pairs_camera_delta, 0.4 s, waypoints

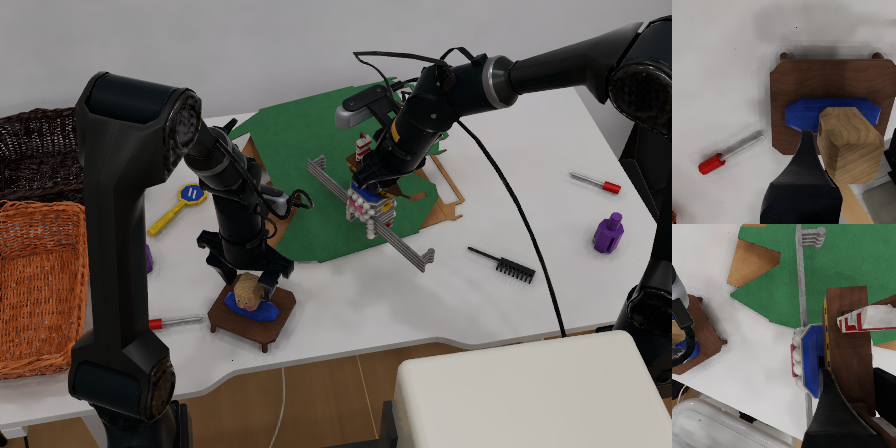R 66 -65 1054, -23 38 90, 77 -49 41, 26. L -129 87 1096, -1 65 76, 92 30 -25, 58. Camera 989, 0 -64 -77

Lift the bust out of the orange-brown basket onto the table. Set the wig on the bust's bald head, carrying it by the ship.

R: position x=-2 y=+1 z=-1 rotation rx=+0.1 ry=-0.3 rz=-0.2 grip=-26 | L: position x=-1 y=-35 z=-34 rotation rx=+0.6 ry=+1.0 rz=-0.1 grip=+1
